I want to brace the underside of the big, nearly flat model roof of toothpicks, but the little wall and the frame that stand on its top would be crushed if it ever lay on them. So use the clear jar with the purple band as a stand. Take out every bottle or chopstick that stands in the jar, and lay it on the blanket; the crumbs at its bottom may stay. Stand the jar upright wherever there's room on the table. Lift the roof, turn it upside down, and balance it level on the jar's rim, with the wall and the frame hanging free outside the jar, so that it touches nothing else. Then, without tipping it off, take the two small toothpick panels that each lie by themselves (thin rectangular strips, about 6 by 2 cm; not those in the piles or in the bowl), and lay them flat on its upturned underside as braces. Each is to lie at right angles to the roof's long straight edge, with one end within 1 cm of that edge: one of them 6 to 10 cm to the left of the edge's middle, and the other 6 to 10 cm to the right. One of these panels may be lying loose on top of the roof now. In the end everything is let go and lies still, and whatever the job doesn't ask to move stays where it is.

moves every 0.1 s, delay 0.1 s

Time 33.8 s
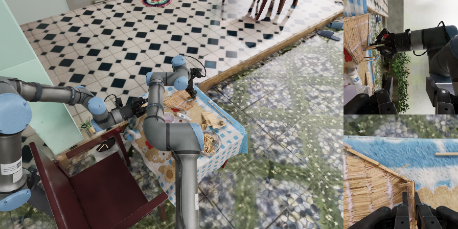C551 R534763495533594503555483418010 L470727454586500551500400500050

R498471493
R497466489
R496469487
R496475489
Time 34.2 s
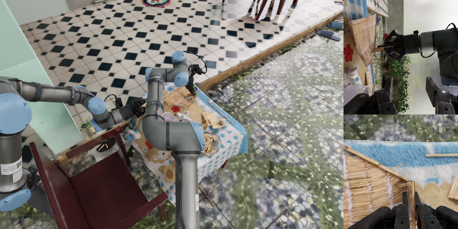C551 R534754493533594503555483418010 L470727454586500551500400500050

R497487493
R498495497
hold
hold
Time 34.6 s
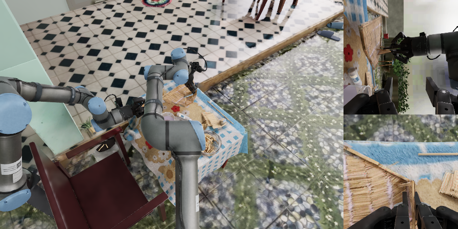C551 R533748491533594503555483418010 L470727454586500551500400500050

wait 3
R496497502500496500490
R492494504500491500490
R483486506500482500490
R477480508501476500490
R469475510501468500490
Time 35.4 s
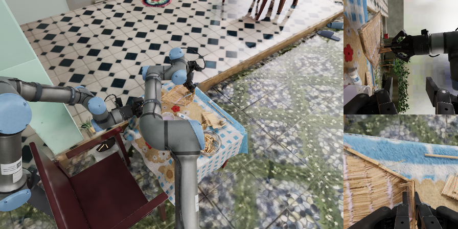C551 R529745492532594507566483427010 L470727454586500551500400500050

R466473512500465501490
R464471513500462501490
R464470513500462500490
R463470513501462500490
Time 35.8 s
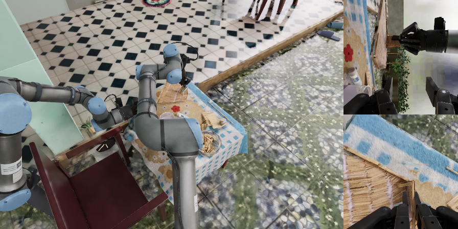C551 R517736496525595520591484463010 L470727454586500551500400500050

R463470513500462500490
R462471512500463500490
R462469512501463500490
R459474503501470500490
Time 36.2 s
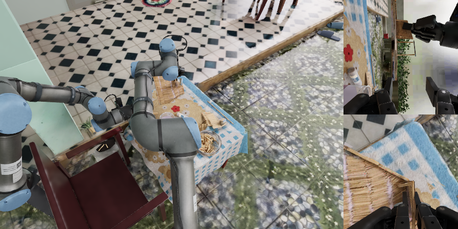C551 R505728500515595529599484503010 L470727454586500551500400500050

R458479497501476500490
R461488488500488500490
R466494485500495500490
R474498485
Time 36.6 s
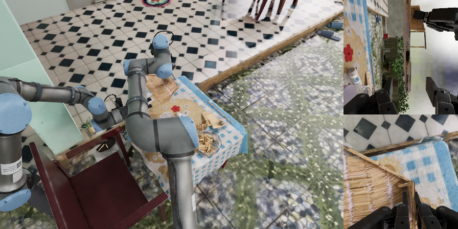C551 R490721500505594532592484534010 L470727454586500551500400500050

R480497488
R485497491
R486497491
R492498495
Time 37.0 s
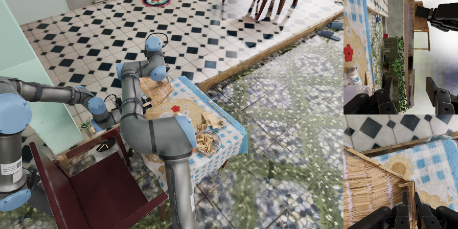C551 R482721495505595532592484534010 L470727454586500551500400500050

R497498498
R500498500
R500498500
R501498500
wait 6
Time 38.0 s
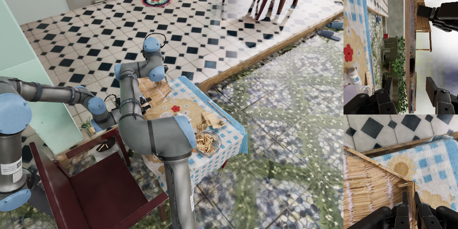C551 R480720494505594532593484534010 L470727454586500551500400500050

L500500500500500500460
L500499500500500500460
L500499500500500500460
L500499500500500500467
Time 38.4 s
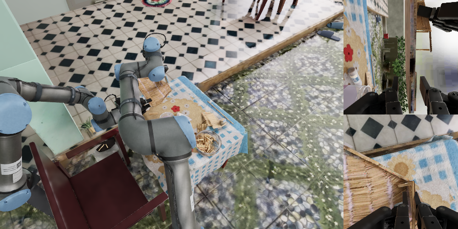C551 R480720494505594532593484534010 L470727454586500551500400500033

L500499500500500500483
L500499500500500500491
L500499500500500500492
L500499500500500500492
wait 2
R500500500500500500520
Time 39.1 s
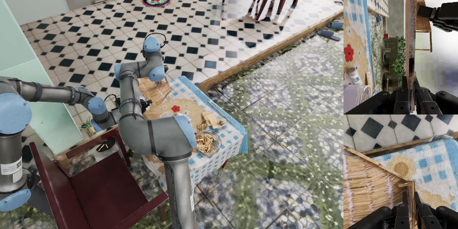C551 R480720494505594532592484534010 L470727454586500551500400500009

R500499500500500500520
R500500500500500500520
R500500500500500500509
R499491497
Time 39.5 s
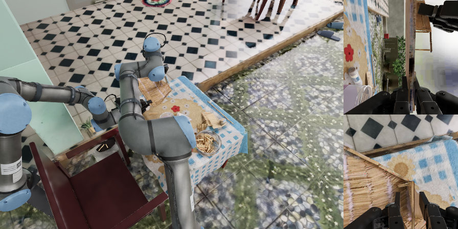C551 R480720494505594533593484534030 L470727454586500551500400500009

R499482494
R500469485499502501500
R500463479499503501500
R508478463496512503500
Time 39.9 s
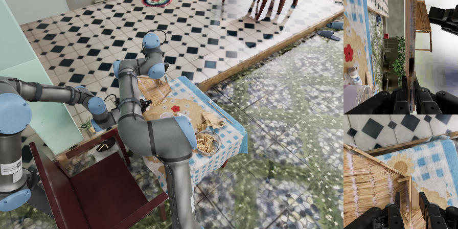C551 R480712491505595532593484533030 L470727454586500551500400500009

R515498452493519504500
R524520442490527506500
R526525441490529506500
R527530438490531507506 L498500503504500503492
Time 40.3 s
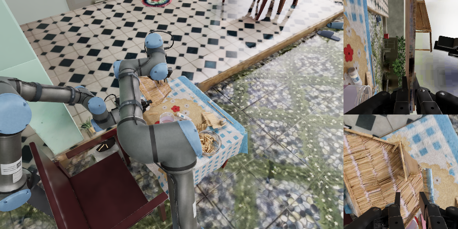C551 R486711474506597523599491510030 L470727454586500551500400500009

R527529438490531507506 L496500505508500506492
R527529439490530507506 L491500509517499512492
R526530441490529506500 L488500511522498515492
R521532450491524505500 L483500516530497521492
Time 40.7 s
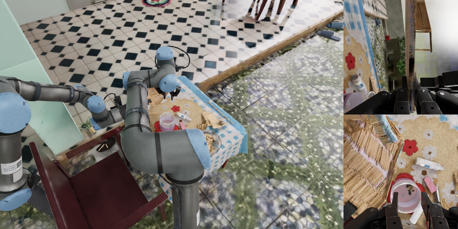C551 R496722452504600509596499472036 L468727456586501551509401486009

R518534458493520504500 L480502518535497524492
R510539476496512503500 L477501521540497528492
R505543486498507502500 L476502522542497529492
R500538496 L476501523543496530492
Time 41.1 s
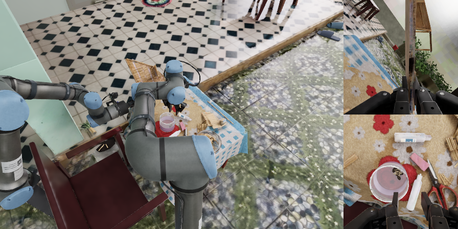C551 R502734438500600501587500452036 L461726463583503555538425446009

R500531497 L476502522543496530492
R500517500 L476501522542497531492
R500509499 L475501522542497532492
R500504499 L475501523541497533492
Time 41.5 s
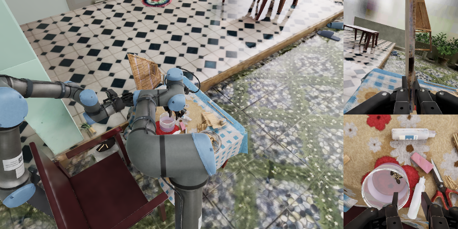C551 R502743438500600501587500450036 L453726472580502560559482422009

R499503499 L475501522541497533492
R499503499 L476501522540497534492
R499503499 L476501522540497534492
R499503499 L476501522540497535492
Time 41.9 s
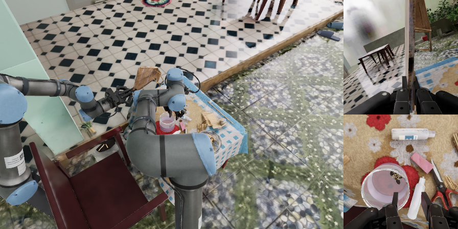C551 R502743438500600501587500450036 L445726479577503564558539429009

R500502499 L475501522540497535492
L477501521537497534492
L478501520534496531492
L482502516528497526492
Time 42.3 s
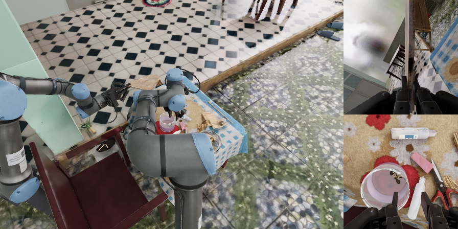C551 R502743438500600500587500450036 L437726487573502568531588464009

L485502514524497521492
L490503509516499515492
L492504506511499510492
L496504502504500505492
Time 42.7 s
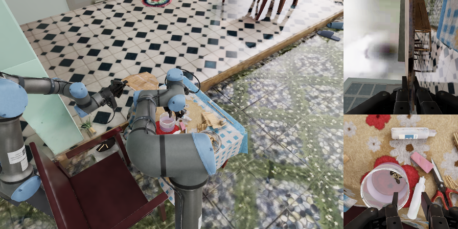C551 R502743438500600500587500450036 L431725493571500571503600497009

L498504501
L499504500
L499502500
L499502500
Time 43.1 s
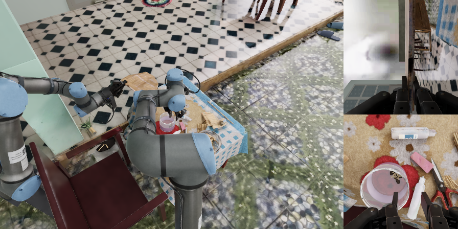C551 R502743438500600500587500450036 L431725493571500571500600500009

L499502500
L499502500
L500502500
L500502500
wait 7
R500509500
R500517499
R501522500
R501521500
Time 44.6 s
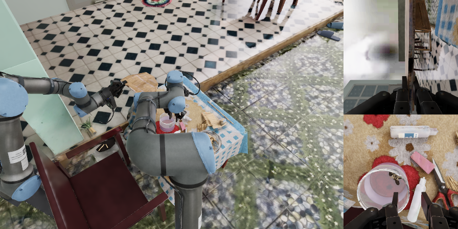C551 R502746437500600500587500450036 L430726493571500571500600499009

R500519501
R500518500
R500510501
R500504501
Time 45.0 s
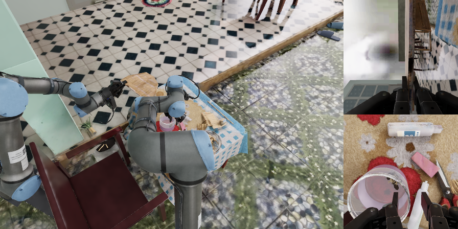C551 R502754437500600500587500450036 L430726493571500571500600499009

hold
hold
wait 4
R500500500500500500464
R500500500500500500464
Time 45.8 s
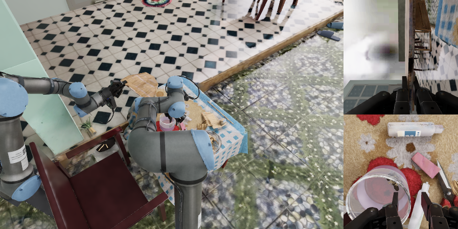C551 R502754437500600500587500450035 L430726493571500571500600499009

R500500500500500500466
R500500500500500500483
R500500500500500500495
R500500500500500500495
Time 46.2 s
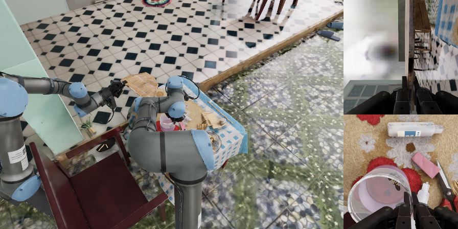C551 R502754437500600500587500450005 L430726493571500571500600499009

R500500500500500500495
hold
R500492500
R500484500
R500473500
R500468500
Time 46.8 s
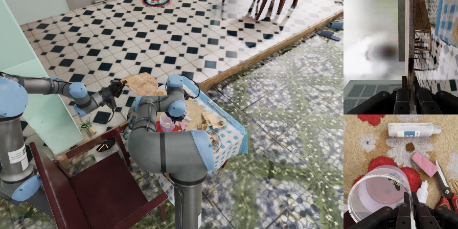C551 R502751437500600500587500450006 L430726493571500571500600499009

R500469500
R500474500
R500484501
R500492500
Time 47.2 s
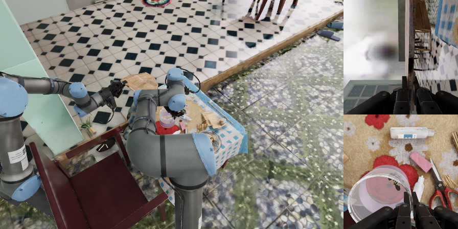C551 R502742437500600500587500450006 L430726493571500571500600499009

R500498500
hold
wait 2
R502499508
R505499516500502500495
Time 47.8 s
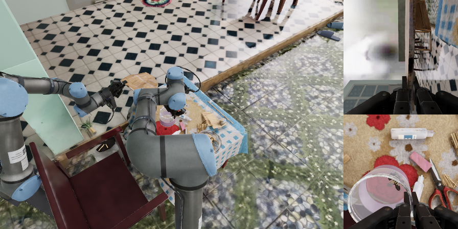C551 R502741438500600500587500450006 L430726493571500571500600499009

R510499531500504500495
R513500540499506500495
R517500553500506500495
R519500559500507500495
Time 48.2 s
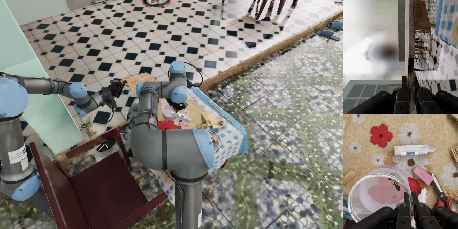C551 R505740447500600500585500447006 L430726493571500571500600499009

R520501562500508500495
R520501563499508500495
R516513550499506500495
R513523539500505500495
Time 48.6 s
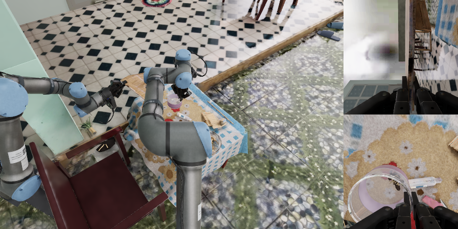C551 R513740471500600500579500439005 L430726493571500571500600499009

R506531518
R503529508
R500523500
R500519500
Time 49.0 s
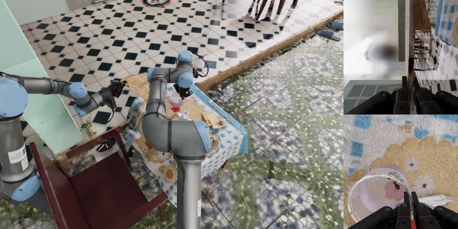C551 R515748478500600500577500436006 L430726493571500571500600499009

R500514500
R500514499
R500509499
R500505500
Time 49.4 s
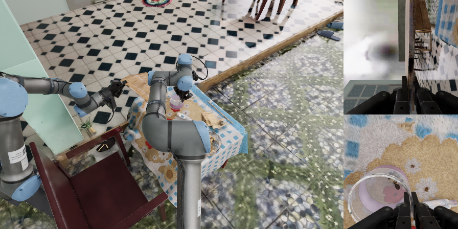C551 R515754478500600500577500436005 L430726493571500571500600499009

R500503500
R500503500
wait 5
R500501500500500500523
R500500500500500500523
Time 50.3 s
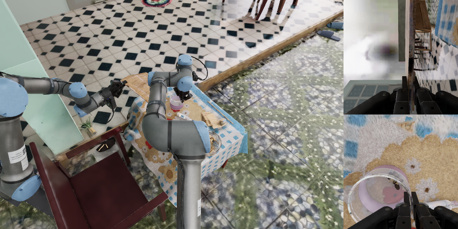C551 R515755478500600500577500436006 L430726493571500571500600499009

R500500500500500500523
R500500500499500500510
R500489500
R500479500
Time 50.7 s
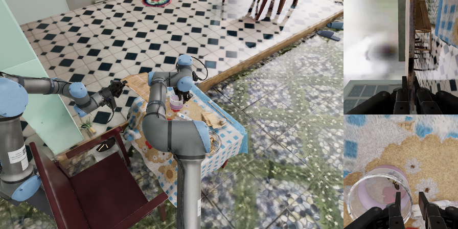C551 R516755478500600500577500436028 L430726493571500571500600499009

R499461499501500499500
R499448499
R495440491505500497515
R491441484507499495515
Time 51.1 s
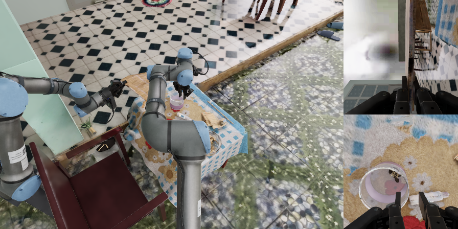C551 R515744478500600499577499436028 L430726493571500571500600499009

R484442469512499490539 L510500499
R480442462515500488526 L519500499500499500492
R480449459515500488526 L536499498500498500492
R483455465513500489512 L546499499
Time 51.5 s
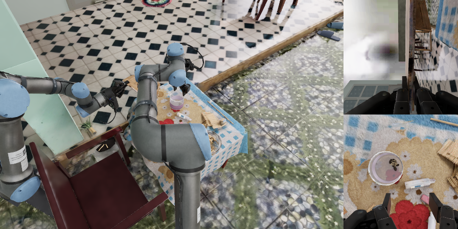C551 R511724469511599512577499436058 L434726493570500571500600499009

R488469476509500492500 L556499498500498500492
R490477483507500495500 L557499498500497500492
R496488493504500498500 L558499497500497500492
R498494496 L558499498501497500492
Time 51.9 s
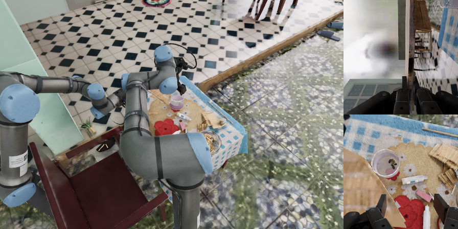C551 R506711458521594525577500436070 L454726492568500574500600499009

R500497500 L558499498
R499497499 L558499498500497500492
R499497500 L557500497
R500497500 L556502497500497500492
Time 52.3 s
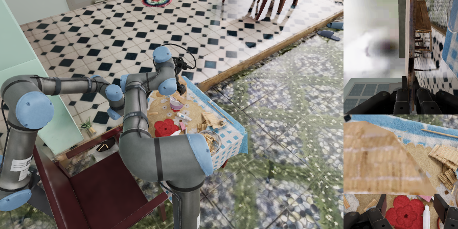C551 R505711458522594526577500436070 L476725491565500576500600500009

R500498500 L540515497
R500498500 L525527497
R500498500 L507537497
R500498500 L502537497
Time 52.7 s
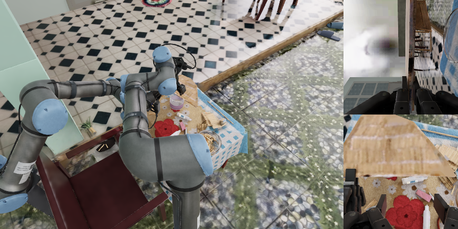C551 R505711458522594526577500436070 L489732490564500577500600500009

R500498500 L497533497
L497528497
L499514498
L499507500
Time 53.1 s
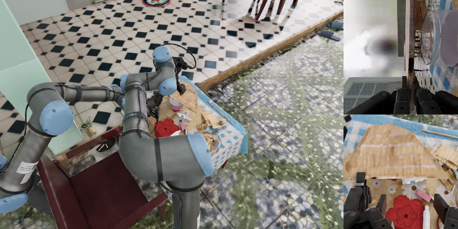C551 R505710458522594526577500436070 L489742489564500577500600500009

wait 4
L498504501
L496508501
L495511500
L495511500
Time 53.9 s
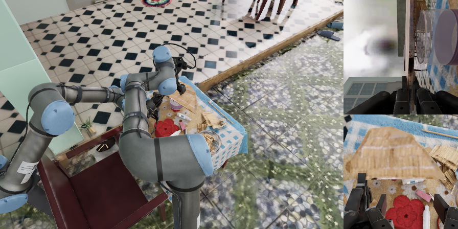C551 R505710458522594526577500436070 L488744489564500577500600500009

L497510500
L498509500
L500506500
L499503500
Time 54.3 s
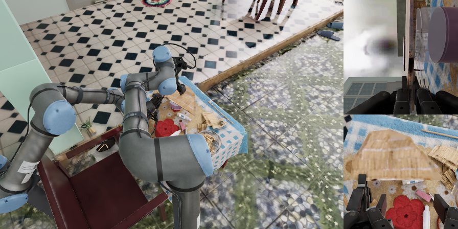C551 R505710458522594526577500436070 L487748489564500577500600500009

L499502500
hold
hold
L500501500500500500528
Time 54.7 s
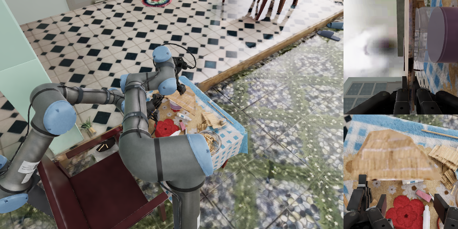C551 R505710458522594526577500436070 L487748489564500577500600500009

L500501500500500500528
L500500500500500500528
L500500500500500500516
hold
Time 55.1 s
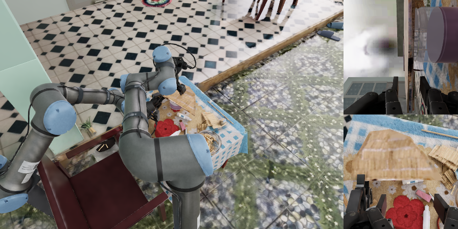C551 R505710458522594526577500436070 L487748489564500577500600500035

hold
L496500495
L492500490
L487499485
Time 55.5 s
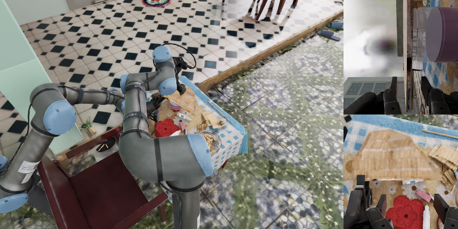C551 R505710458522594526577500436070 L486749488564500577500600500037

L487496483
L485495480
L485494479
L486494482
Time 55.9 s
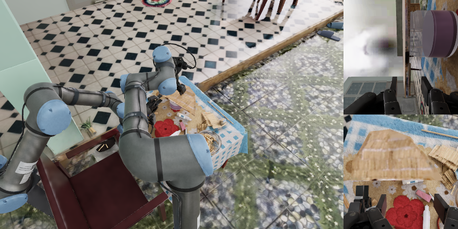C551 R505710458522594526577500436070 L482749483564500577500600500037

L489494485
L495495492
L499496496
L501497500
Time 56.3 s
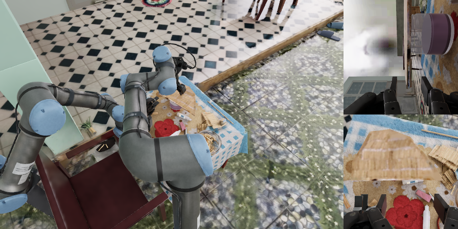C551 R505710458522594526577500436070 L477748478564500577500600500037

L501498499
L501498499
L501498500
L501498500
L501498500
L501498500
L501498500
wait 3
L493497492
L487495485
L474491469
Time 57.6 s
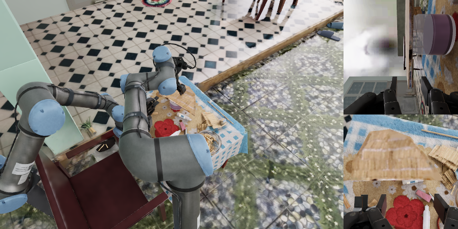C551 R505710458522594526577500436070 L477747477564500577500600500037

L468488461
R495504501499504501500 L458485450
R490509502498508503500 L455484447
R479518506496515506494 L452483444
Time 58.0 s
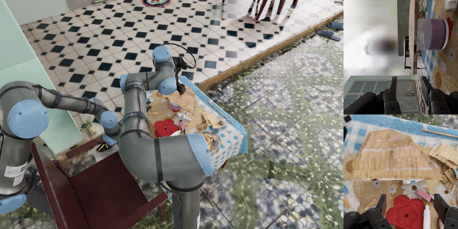C551 R504711458522594525575500434070 L464742462564500577500600500037

R473525508495519508494 L453482445
R462533511494527511488 L458484450
R457539512493531513493 L462486455
R452543513492535515492 L473490467
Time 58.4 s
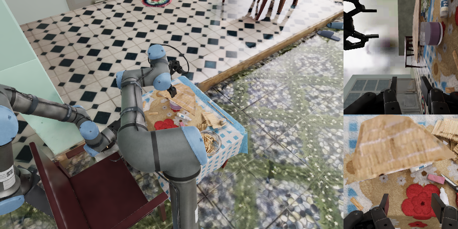C551 R494719461516598514555503416061 L448735443564500577500600500037

R452544513492534515500 L480493477
R459546511493528512500 L491498489
R467548509495521508500 L495500495
R479552506497511504500 L499502499
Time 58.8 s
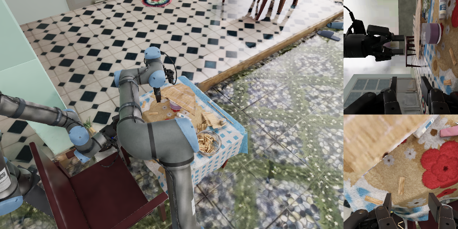C551 R479733465504600503521502402056 L441732435564499577500600500037

R484554505499505502500 L499502500
R489556502
R490554502 L499502500
R493543501 L499502500
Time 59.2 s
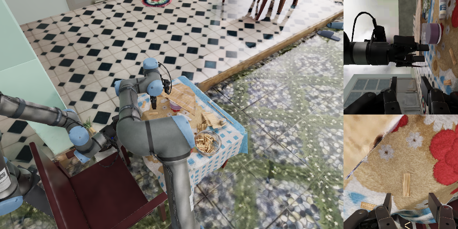C551 R472753467500600500511500401056 L441732435564499577500600500037

R495532501 L499502500
R497517500
R499509499
R500504498
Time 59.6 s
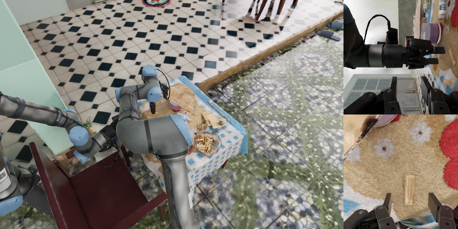C551 R470762468500600500511500401056 L441733435564499577500600500037

R500503499
R500502499
R500502500
R500502499
R500502499
R500502499
R500502499
R500502499
R500502499
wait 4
R500507500
R500513500500499500500
